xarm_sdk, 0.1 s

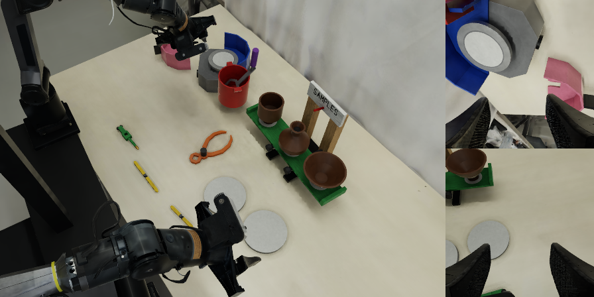R 212 -335 216, 73 -13 -67, -18 -98 0, 56. L 423 246 172, 45 30 -84, -87 36 -34, 53. Camera 48 -518 870, 30 48 -82, 85 -52 1
right.set_servo_cartesian([211.8, -335.0, 215.7, 180.0, -47.7, -10.1])
right.set_gripper_position(475)
left.set_servo_cartesian([422.8, 245.7, 171.8, -157.7, 24.9, -102.5])
left.set_gripper_position(451)

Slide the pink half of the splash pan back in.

right.set_servo_cartesian([211.8, -334.9, 215.7, 180.0, -47.7, -10.2])
right.set_gripper_position(481)
left.set_servo_cartesian([411.9, 272.6, 161.4, -158.0, 16.9, -91.7])
left.set_gripper_position(449)
